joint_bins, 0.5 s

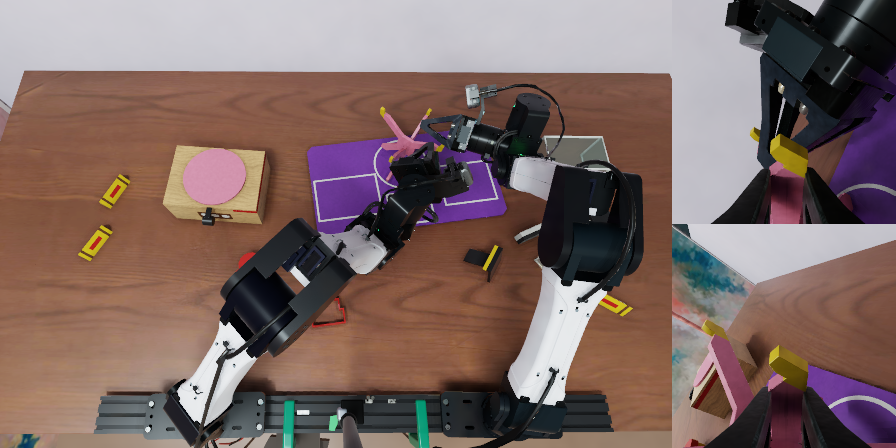R joints -6 138 83 30 -70 29, 538 -156 111, 42 90 -15, 51 -36 -78, 15. L joints -48 132 75 48 -21 48, 462 -150 134, 89 -43 -15, -37 -51 -78, 15. Camera 67 36 793, 35 -1 -94, 0 -100 1

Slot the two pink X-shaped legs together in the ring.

128 127 128 128 128 128 0 128 137 135 129 128 128 0
